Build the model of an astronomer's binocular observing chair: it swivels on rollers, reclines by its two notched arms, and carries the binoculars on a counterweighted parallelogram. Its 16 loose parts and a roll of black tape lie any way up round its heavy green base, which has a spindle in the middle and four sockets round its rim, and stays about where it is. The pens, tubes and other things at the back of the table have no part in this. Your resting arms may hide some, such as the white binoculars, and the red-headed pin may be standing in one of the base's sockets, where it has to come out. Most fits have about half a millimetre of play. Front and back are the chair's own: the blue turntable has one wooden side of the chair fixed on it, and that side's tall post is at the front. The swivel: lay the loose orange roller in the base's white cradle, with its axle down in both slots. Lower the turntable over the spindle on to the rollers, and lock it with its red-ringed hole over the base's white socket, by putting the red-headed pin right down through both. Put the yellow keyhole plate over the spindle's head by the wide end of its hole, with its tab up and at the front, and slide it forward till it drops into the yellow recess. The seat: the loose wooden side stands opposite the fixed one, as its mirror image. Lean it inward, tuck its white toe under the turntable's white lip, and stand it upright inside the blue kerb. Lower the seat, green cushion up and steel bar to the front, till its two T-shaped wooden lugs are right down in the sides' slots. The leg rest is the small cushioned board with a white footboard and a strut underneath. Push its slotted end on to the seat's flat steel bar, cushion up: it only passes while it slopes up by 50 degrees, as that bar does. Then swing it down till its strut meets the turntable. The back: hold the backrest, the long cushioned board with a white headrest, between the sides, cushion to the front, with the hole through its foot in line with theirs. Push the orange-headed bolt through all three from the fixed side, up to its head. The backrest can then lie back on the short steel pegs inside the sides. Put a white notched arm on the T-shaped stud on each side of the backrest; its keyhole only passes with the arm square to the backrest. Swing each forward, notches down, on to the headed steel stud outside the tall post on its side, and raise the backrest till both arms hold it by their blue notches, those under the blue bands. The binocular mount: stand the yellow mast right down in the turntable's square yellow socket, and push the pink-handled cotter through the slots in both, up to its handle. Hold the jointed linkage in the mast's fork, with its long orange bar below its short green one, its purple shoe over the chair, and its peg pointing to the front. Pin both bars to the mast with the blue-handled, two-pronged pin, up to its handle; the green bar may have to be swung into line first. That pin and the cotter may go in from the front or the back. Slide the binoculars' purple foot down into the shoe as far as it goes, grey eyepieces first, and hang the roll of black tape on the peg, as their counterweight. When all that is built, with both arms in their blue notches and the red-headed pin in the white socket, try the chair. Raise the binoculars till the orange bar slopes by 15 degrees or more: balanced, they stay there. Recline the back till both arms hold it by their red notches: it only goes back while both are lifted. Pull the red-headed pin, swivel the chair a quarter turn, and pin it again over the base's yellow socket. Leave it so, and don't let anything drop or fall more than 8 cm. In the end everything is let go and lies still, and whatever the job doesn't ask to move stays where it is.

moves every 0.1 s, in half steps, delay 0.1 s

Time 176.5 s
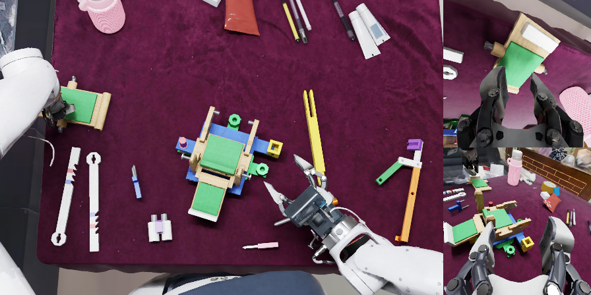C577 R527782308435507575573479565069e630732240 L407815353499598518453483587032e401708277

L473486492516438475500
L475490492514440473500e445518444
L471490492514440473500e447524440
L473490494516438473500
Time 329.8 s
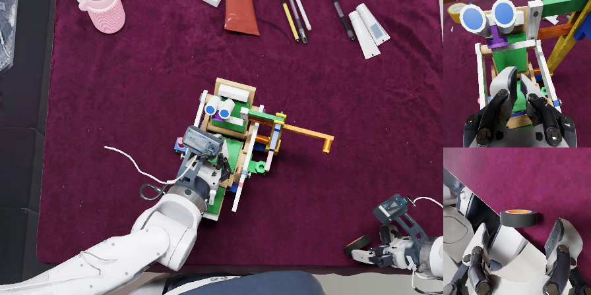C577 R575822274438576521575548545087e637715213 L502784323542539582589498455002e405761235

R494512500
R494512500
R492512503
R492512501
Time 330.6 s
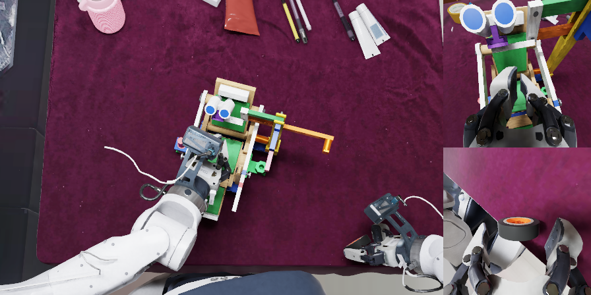C577 R572825275438576521575548545081e637718216 L502784323542539582589498455002e405761235

R502502498498500500460
R502502500500500500460
R502502500500500498460
R502502500500500498460
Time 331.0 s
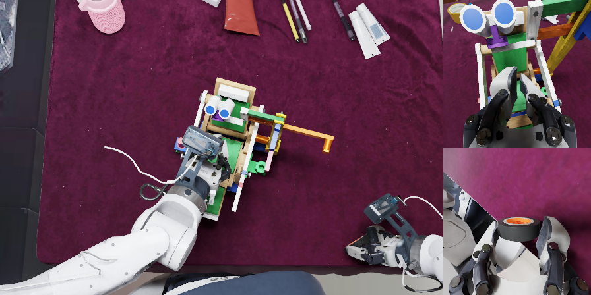C577 R572825275438576520575549545059e637718216 L502784323542539582589498455002e405761235

hold
hold
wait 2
R500490500
R500478502
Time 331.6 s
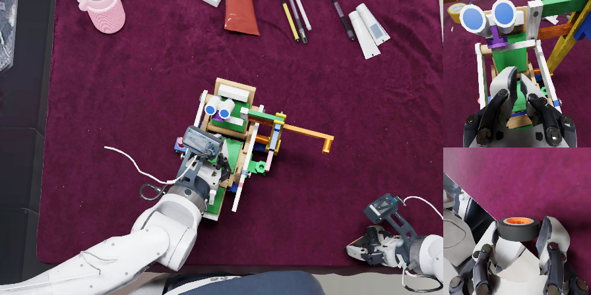C577 R572825274439576520575548545059e637718216 L502784323542539582589498455002e405761235

R495460512
R492450521
R493466517
R497486508
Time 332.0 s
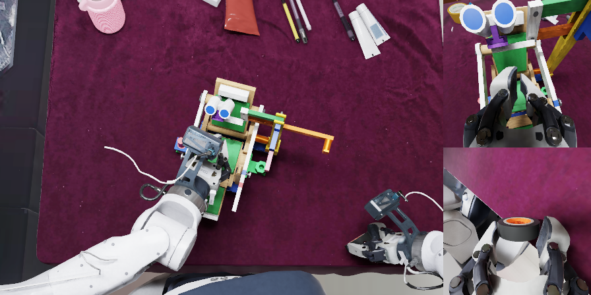C577 R571819276439577520575548545059e637715214 L502784323542539582589498455002e405761235

hold
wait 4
R487478515499510514490
R476460528496520528490
R469444543495528543490
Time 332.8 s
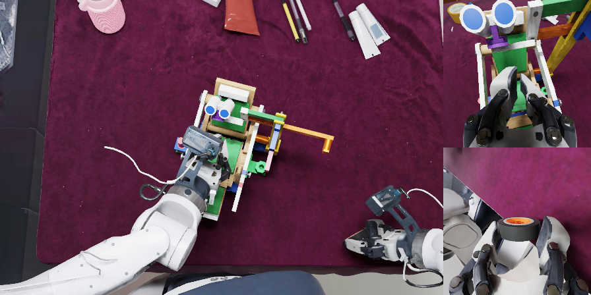C577 R568814279433570524573557539059e637715213 L502784323542539582589498455002e405761235

R464436551496534548490
R456430554494536553490
R452426552495538557490
R452424554495538559490
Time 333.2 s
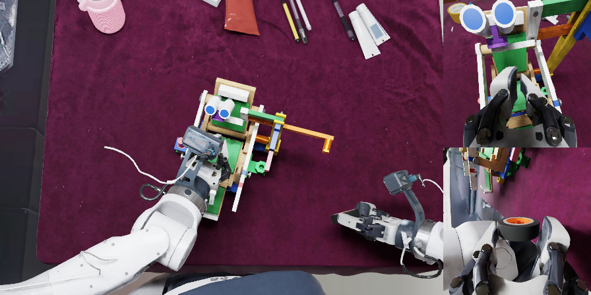C577 R561800289420546539557580522059e637716214 L502784323542539582589498455002e405761235

R450426550493538559490
R446424551493538559490
R446424549493536559490
R460440555494528547490
